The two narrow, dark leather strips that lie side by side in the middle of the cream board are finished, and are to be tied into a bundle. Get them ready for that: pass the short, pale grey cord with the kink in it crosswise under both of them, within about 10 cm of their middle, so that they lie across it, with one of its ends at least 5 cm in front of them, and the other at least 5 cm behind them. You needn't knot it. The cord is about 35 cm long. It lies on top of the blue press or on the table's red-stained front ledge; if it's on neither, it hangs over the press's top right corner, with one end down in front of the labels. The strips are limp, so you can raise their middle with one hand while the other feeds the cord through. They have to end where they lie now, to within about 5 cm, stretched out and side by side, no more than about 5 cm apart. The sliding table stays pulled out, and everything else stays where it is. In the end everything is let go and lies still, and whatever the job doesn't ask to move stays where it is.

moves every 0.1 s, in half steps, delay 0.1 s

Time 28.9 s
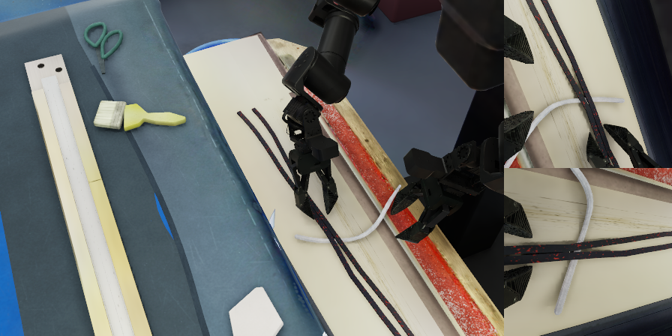C551 R540806459520584450408499461036e560724565 L575784438450587499497499600059e683710430

hold
R497472506
R492448515
R486434521500500500512
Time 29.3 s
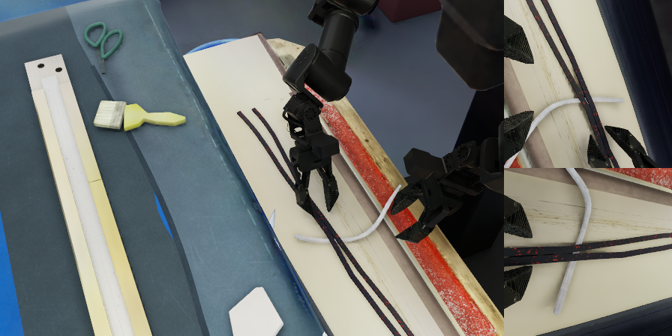C551 R539801461521584450408499461036e559724567 L575784438450587499497499600059e683710430

R485436524500500500512
R484440520499500503510 Le500496487
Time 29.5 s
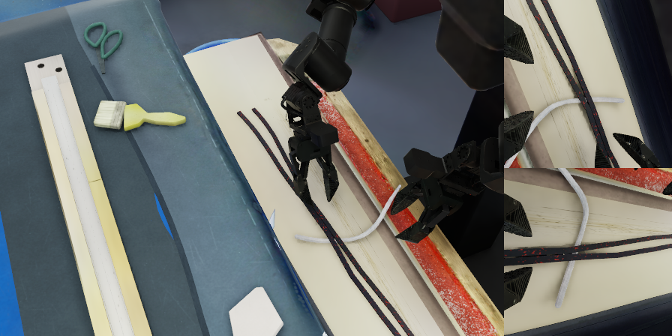C551 R539795463521584450408500461045e558723570 L575784438450587499497499600059e683710430

R488466511 Le499494485
R490472510499500503513 L503502496
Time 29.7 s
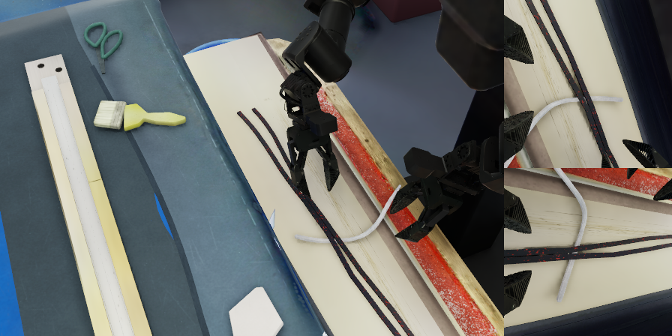C551 R538790464520584450408499461048e557722572 L575784437450587499497500600059e683709429

R491470514500500500511
R489468513500502500508
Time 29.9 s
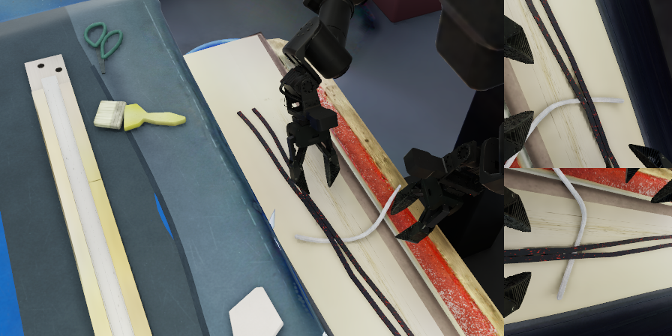C551 R537788466521584450408499461056e557721573 L575784437450587499497500600059e683709429

R491474509
R494478506
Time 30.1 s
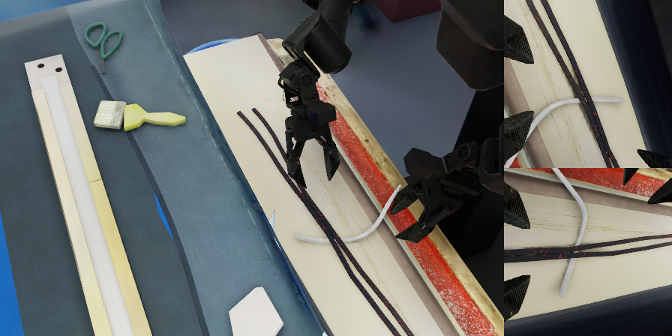C551 R537785467520584450408500462058e556721574 L575784438450587499497499600059e683709429

R494482506
R493486504
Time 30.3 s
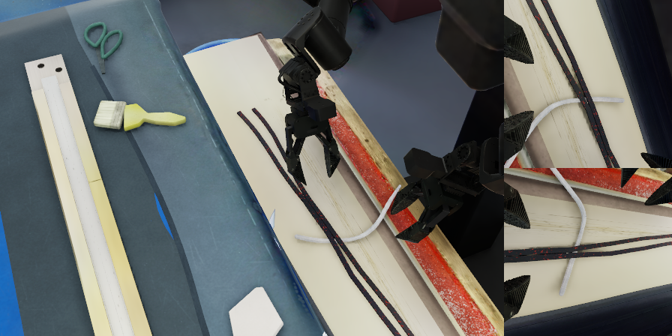C551 R537783468520584450408500462059e556721575 L576784438450587499497499600059e683709429

R495488503
R496488505
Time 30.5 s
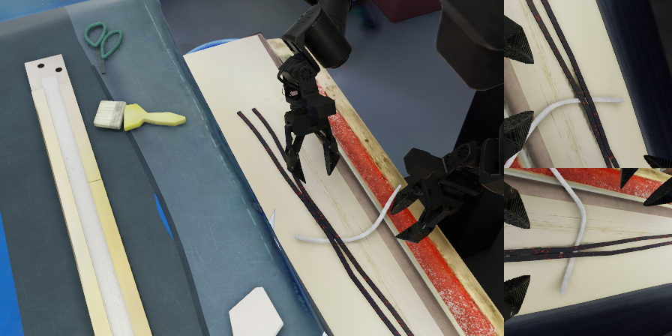C551 R536782468520584450408499462059e555720575 L575784438450587499497499600059e683709429

R496486505
R493488504 Le499496489
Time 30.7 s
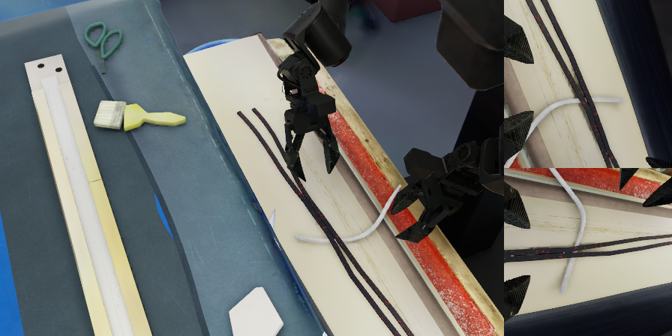C551 R536781468520584450408500462059e555720576 L575784437450587499497499600059e683709428

R494492501 Le498496488
R496496500
